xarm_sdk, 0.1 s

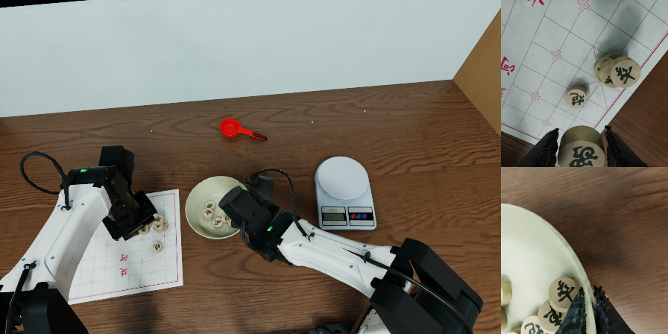R 322 -28 100, 66 9 -74, -14 -96 -24, 8. L 288 236 119, 3 2 -100, 55 -84 0, 25. Camera 23 -15 813, 50 -3 -87, -10 -99 -2
right.set_servo_cartesian([321.7, -28.2, 100.5, -162.2, -38.8, -19.8])
right.set_gripper_position(70)
left.set_servo_cartesian([287.7, 235.9, 118.8, 179.7, -2.1, 33.3])
left.set_gripper_position(226)

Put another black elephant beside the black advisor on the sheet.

right.set_servo_cartesian([321.6, -27.9, 100.4, -162.2, -38.7, -19.8])
right.set_gripper_position(0)
left.set_servo_cartesian([279.2, 278.4, 117.4, 179.3, -3.6, 25.8])
left.set_gripper_position(203)
